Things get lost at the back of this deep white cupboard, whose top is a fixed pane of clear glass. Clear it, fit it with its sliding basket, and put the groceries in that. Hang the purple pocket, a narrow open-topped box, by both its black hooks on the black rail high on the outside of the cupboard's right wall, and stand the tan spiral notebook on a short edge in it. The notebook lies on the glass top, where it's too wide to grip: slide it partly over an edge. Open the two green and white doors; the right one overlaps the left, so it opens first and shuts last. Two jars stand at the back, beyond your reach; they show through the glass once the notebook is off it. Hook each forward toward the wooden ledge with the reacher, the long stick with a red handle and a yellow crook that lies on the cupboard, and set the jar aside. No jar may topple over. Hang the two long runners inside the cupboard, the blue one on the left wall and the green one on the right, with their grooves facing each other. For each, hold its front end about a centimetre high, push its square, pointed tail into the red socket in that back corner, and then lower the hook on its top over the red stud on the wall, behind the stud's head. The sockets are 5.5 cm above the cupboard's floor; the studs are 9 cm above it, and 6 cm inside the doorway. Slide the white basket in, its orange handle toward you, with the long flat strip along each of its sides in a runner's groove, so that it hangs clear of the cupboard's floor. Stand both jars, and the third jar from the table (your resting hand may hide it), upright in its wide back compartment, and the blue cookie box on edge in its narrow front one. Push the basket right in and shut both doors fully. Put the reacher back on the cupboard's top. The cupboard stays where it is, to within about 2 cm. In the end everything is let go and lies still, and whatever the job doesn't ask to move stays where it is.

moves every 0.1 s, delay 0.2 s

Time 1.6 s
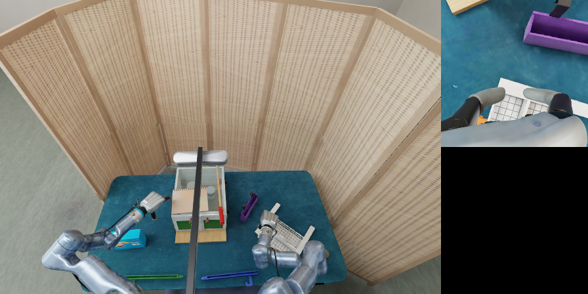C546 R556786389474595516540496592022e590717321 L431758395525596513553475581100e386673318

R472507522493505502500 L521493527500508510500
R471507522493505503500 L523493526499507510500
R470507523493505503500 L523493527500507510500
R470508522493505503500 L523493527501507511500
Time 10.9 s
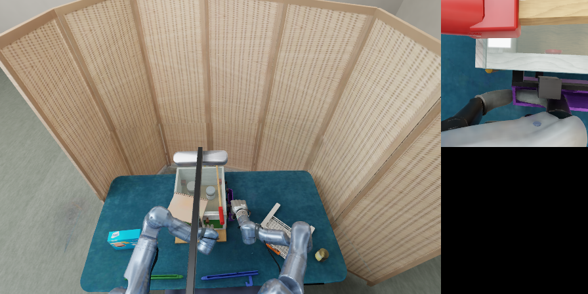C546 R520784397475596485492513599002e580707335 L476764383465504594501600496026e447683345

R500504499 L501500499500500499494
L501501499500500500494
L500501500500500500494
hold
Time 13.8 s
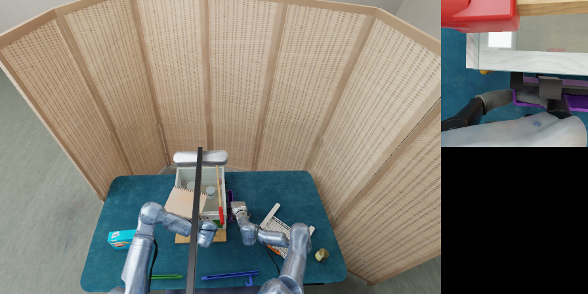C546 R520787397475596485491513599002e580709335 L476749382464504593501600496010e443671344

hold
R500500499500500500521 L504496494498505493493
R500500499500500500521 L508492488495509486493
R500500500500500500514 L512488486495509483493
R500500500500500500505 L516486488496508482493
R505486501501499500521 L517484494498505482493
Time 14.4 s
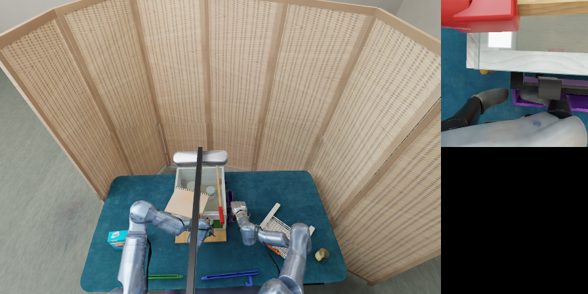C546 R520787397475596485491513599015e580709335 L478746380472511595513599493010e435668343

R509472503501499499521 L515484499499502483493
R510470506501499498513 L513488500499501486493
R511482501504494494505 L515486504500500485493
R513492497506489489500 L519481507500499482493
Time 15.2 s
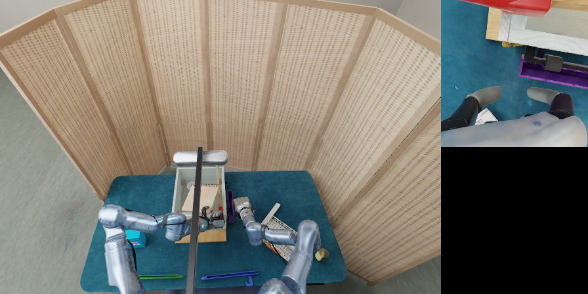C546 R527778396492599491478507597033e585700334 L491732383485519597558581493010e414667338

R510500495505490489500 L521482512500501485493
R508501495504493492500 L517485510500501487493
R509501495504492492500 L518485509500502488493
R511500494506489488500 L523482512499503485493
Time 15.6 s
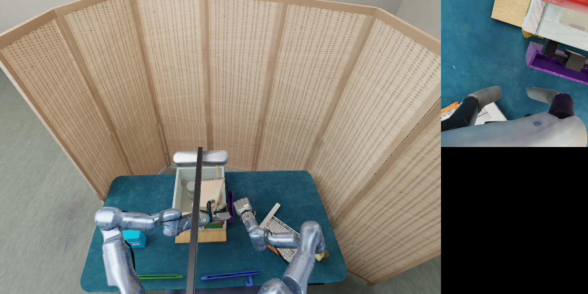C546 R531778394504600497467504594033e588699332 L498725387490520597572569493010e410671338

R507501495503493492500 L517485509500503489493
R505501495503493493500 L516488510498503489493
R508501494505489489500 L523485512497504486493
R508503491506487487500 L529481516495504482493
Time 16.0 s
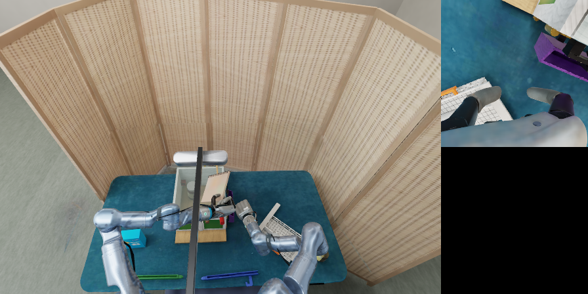C546 R533778392515599503458503591033e589699331 L504720391495521598581558491010e408674338

R508503491506487487500 L528485516492504482493
R507502492506487487500 L525491517491502482493
R506502492506487487500 L521494519490499483493
R504502492506487487500 L516505516487496484493
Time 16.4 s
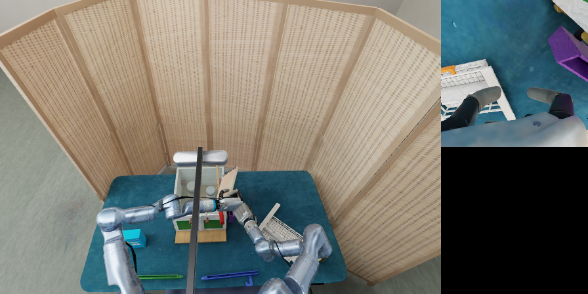C546 R537779390531593517442505581033e591699329 L516715396509530595591536480010e410676339

R504503492506487487500e500497501 L511508515486493485493
R504502492506487488500 L504514514487490487493
R505501493506487487500 L500518513488488489493
R505502493506488487500 L497523511491488493493
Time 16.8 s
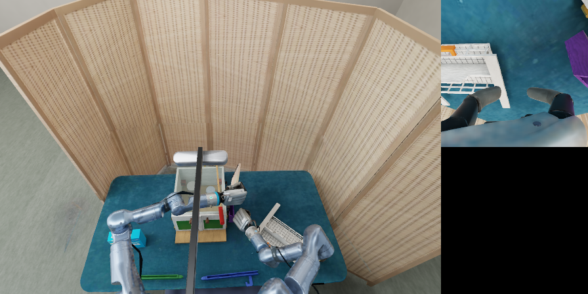C546 R538781386543585532429509570033e592699328 L522718401511545589598512482010e414685342

R504503493506489489500 L492524511494488496493
R502501496504493493500 L494519506496492498493
R502501497503494494500 L498513503499497498493
R501500498503494494500 L501513501
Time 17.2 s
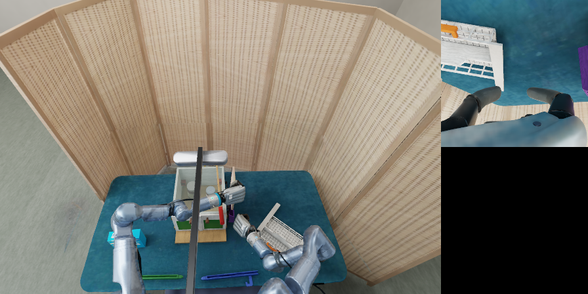C546 R540782384549574546420516558033e593699328 L520727405502556583600500498010e422674343

R502501497503495495500 L499514502
R502501498502496496500 L499509503
R502501498501497497500 L498507503
R501500499501497497500 L498506503
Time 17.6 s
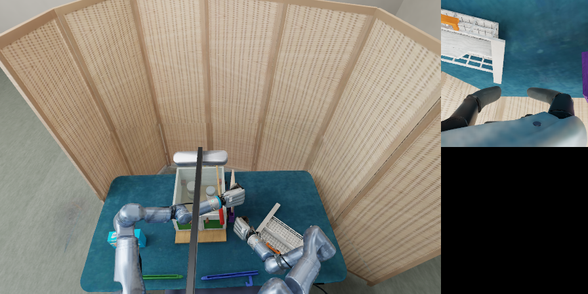C546 R540782382550568553418520553033e593699327 L520732405502557582600499498010e423677344

R501499500502498497500 L499505503
R502500498503495495500 L499502502
R502501495504492492500 L499500502
R503502494504492491500 L499499502
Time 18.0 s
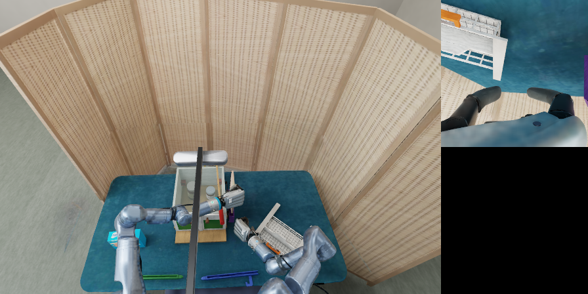C546 R541782382551565557416522550033e593699327 L520735405502557582600499498010e423679344

R502501497502496496500 L500499502
L500498502
L500498502
L500498501
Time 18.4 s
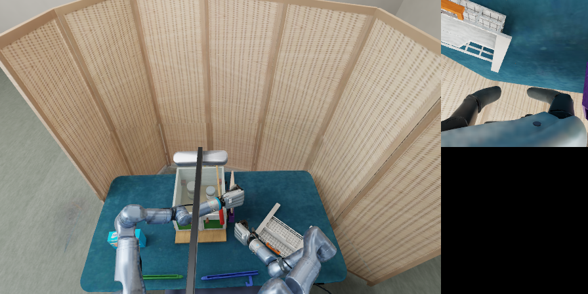C546 R541783380551558563414527544033e593699327 L520735405502557582600499499010e423680344

L500498501
L500498502
L500498502
L500498502
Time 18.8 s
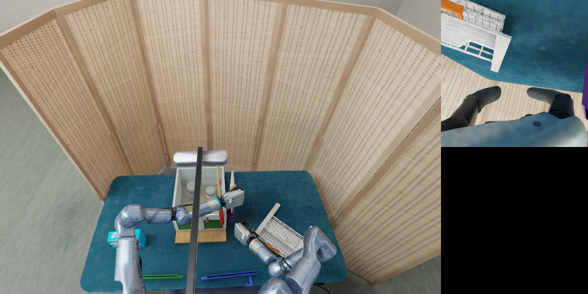C546 R541783380551558563414527544033e593699327 L520735405502557582600499499010e423680344

L500498501
L500498501
L500498501
L500498502
L500498502
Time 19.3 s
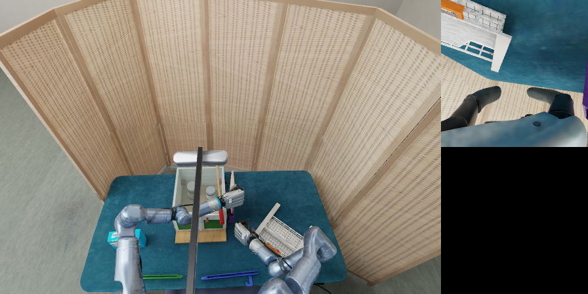C546 R541783380551558563414527544033e594699327 L520735405502557582600499499010e423680344

L500499502
L500499501
hold
hold
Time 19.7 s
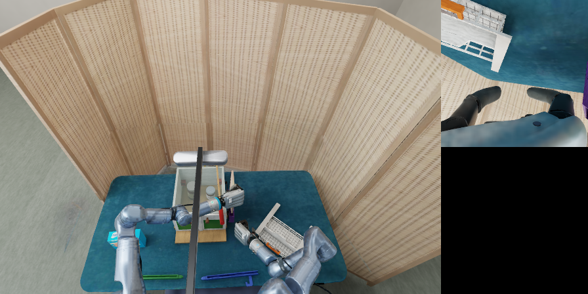C546 R541783380551558563414527544033e594699327 L520735405502556583600499499010e423680344

hold
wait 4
R487505498497493497500 L499509501500498499493
R474509495494485495500 L499518502500498498493
R467511494492482494500 L499525501
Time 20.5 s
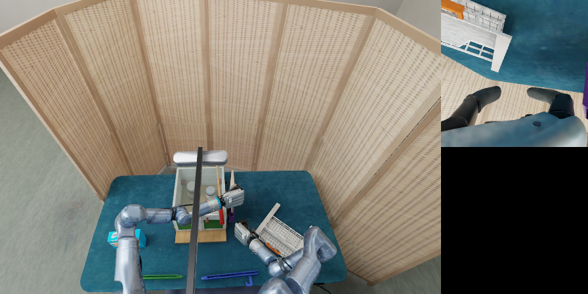C546 R541783380550558564414528542033e593698328 L520735406501556583600498500010e424681345

R468510495492482493500 L498524502
R467509495491483492500 L498524502
R467509495492483490500 L499524502
R465506494493484490500 L498525502
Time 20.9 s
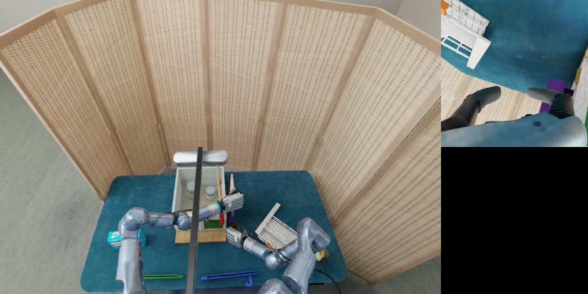C546 R528787378540561568410539518033e586692334 L520744405502556583600497500010e425688345

R464503494494485489500 L498524502
R463498493498488489500 L498524502
R463495492501490489500 L498524502
R464492490504492491500 L498515503
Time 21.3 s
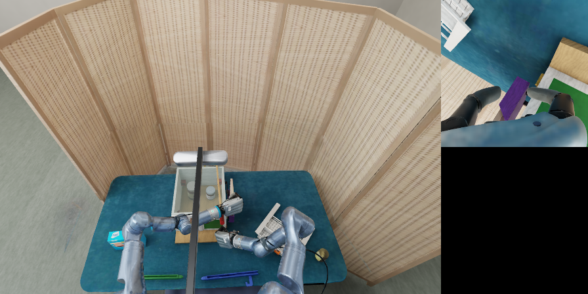C546 R515789376535561571415553496033e571684342 L520754405502556583600497500010e426696345

R465488492507492493500 L498505502
R467485493510493494500 L499499502
R469483495512494496500e447495497
R481490496508496498500
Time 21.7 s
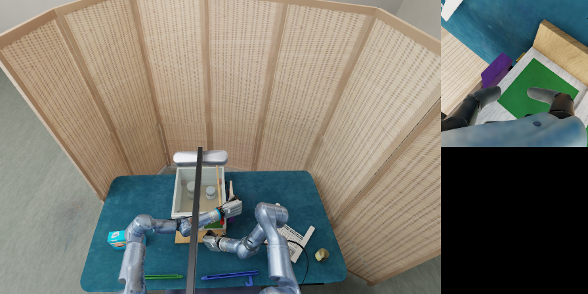C546 R501785373533550580423564492033e549678346 L520759406501556583600497501010e427700345

R485490500508496499500
R485489503510496500500
R483488502510495500500
R490494500506497500500
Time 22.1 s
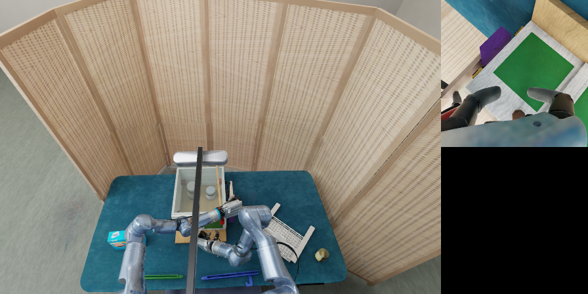C546 R493779373529538588425566496033e535678345 L520759406501556583600497501010e427700345

R492495502505497501500
R493495503506497501500
R493495504506497501500
R494496503504498501500
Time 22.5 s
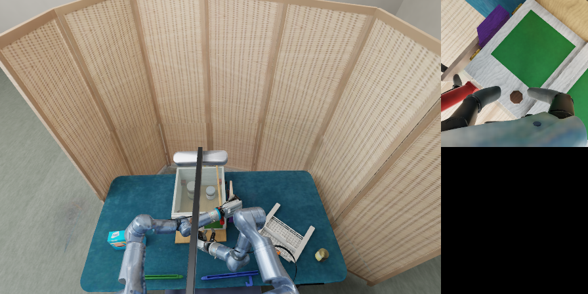C546 R488776374524529593425566499033e531680344 L520759406501556583600497501010e427700345

R495496503504498501500
R495497502504498500500
R495498502503498500500
R495497502503498501500
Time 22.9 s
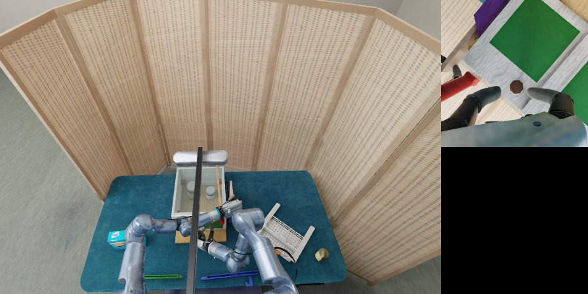C546 R486774375521523595424565502033e530682344 L520759406501556583600497501010e427700345

R497498501
hold
hold
hold
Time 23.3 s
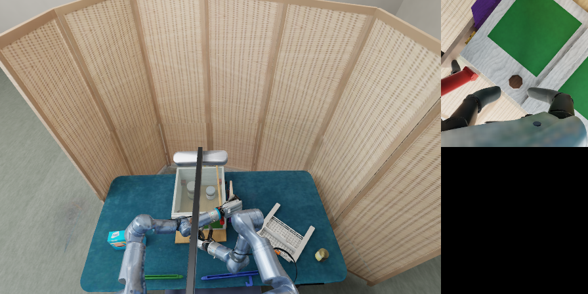C546 R485773376519520596423564503033e530683345 L520759406501556583600497501010e427700345

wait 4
R502502508 L500500500500500500529
R504503516 L500500500500500500529
R506503522 L500500500500500500519
R505504521 L500501499500500500505
R504502513500500499473 L500486499500500500509
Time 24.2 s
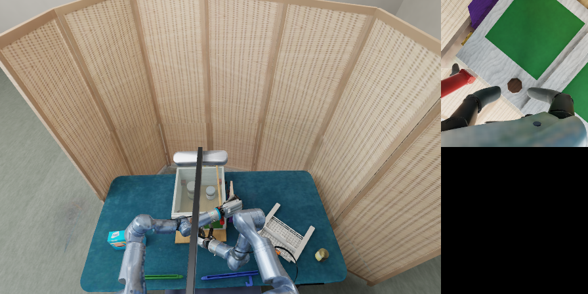C546 R486774380519520596423564502033e532683345 L520759406501556583600497501028e427699345

R502501504500500499473 L500472499500500500508
R500500500500500500489 L502468497500501499506
R500500500500500500493 L491478490499501498500
R500500500500500500493 L479483487499501496500
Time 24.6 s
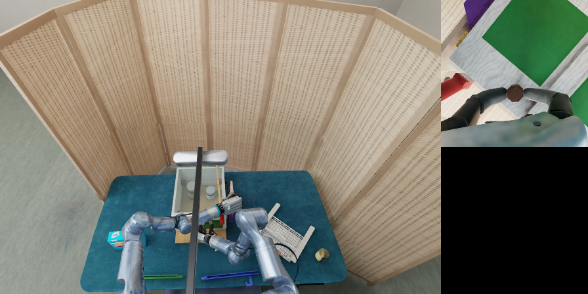C546 R487775384519519596423564502020e534682345 L519751407501556583600496502034e425695345

R500500500500500500493 L470492487499500496500
L468499487
R503500493499492500490 L468505486
R505500486498485500490 L468506485
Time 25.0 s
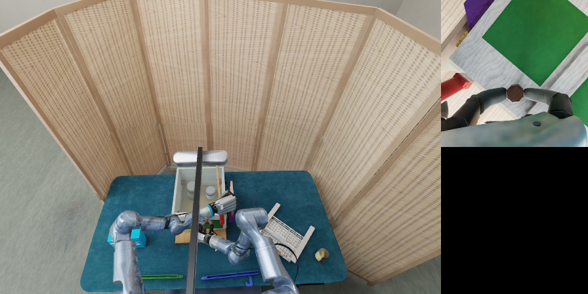C546 R487775385519519596423564502020e535682346 L510744403504555583600492501035e416690343

R507500483498482500490 L468508485498499499500
R508500482498482499490 L469509485
R510500483498481499490 L470510484
R511500484498481499490 L470511483
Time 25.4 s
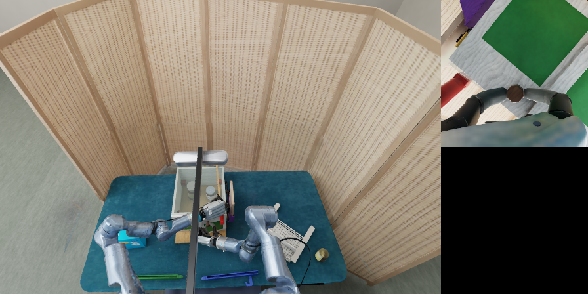C546 R489775379500521598424564486020e544680347 L498746397504556583600491502035e405689338

R512500484498481498490 L470513483
R513500485499481498490 L470514483498499501500
R514500486499480498490 L471515483
R515500487499480498490 L472515482
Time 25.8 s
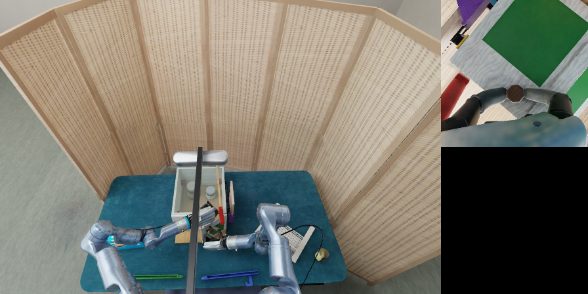C546 R493775373475525594432564465020e553677346 L486750390504556583600491502035e397689333

R516499488499481498490 L473517482498498500500
R517500489499481498490 L473519483497498501500
R517500491499481498490 L476522484497499501500
R516500492499483499490 L478523487497499501500
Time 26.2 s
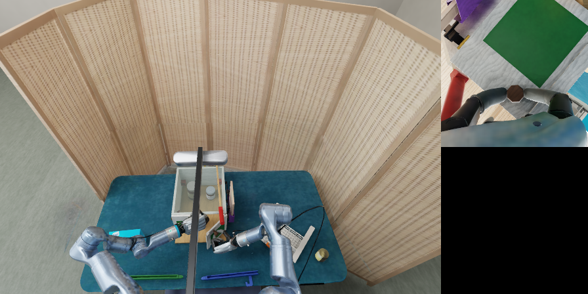C546 R499775369451528583445564446020e554677346 L475756383502557582600492503035e391690327

R510500495499489499490 L486517492
R509500497499491499490 L490515495498499501500
R509500497499491499490 L493515495498500501500
R509500497499492499490 L492516495497500502500
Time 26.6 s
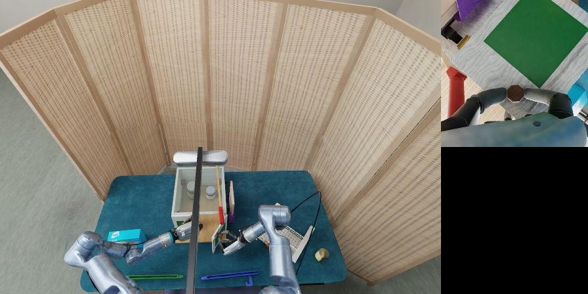C546 R505775366436530571459565436020e554679346 L468763379501560580600493504035e388692324

R507500498499493499490 L494513496
R506500498499495500490 L496510497
R506500498499495500490 L498506498
R507500498499494499490 L499502499
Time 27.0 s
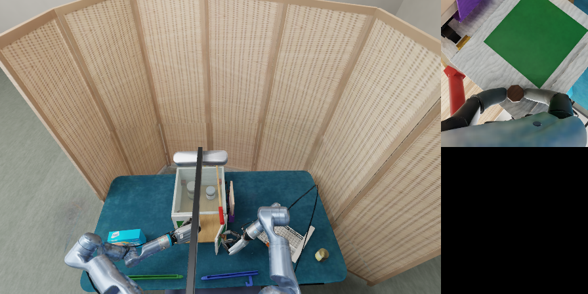C546 R508775366429531563467565431020e554682347 L466768377500561579600495504035e388694324

R507500498499494499490
R507500498500493499490 L500502499
R508500498499493499490 L500502499
R506500499499495499490 L500502499
